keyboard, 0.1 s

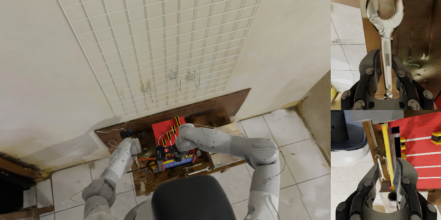R 40 1267 299, -23 96 -14, -11 12 99, 24. L -202 1469 385, -6 98 19, 96 0 29, 18. Camera 1481, -1 91 41, 100 1 0

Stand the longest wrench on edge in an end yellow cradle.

R> a1 r2 w2 k2 e3 j1 L> x18
